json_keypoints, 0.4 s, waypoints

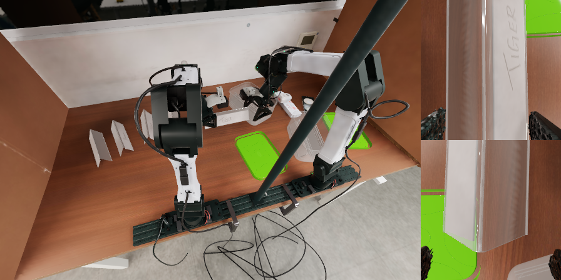R 330 -88 146, -3 48 -88, 100 5 0, 89. L 320 94 153, -1 -46 -89, -100 0 1, 61. Camera -168 234 667, 59 -16 -79, -26 -96 0
{"right": {"points": [332.9, -144.8, 251.8, 275.1, -90.4, 146.5, 384.4, -85.2, 146.0]}, "left": {"points": [320.3, 148.6, 260.1, 279.3, 93.6, 153.7, 360.0, 93.7, 153.2]}}

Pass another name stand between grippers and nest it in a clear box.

{"right": {"points": [325.2, -141.4, 238.2, 267.7, -81.2, 135.8, 377.3, -79.4, 134.0]}, "left": {"points": [320.3, 148.6, 260.1, 281.1, 93.6, 153.7, 358.3, 93.7, 153.2]}}
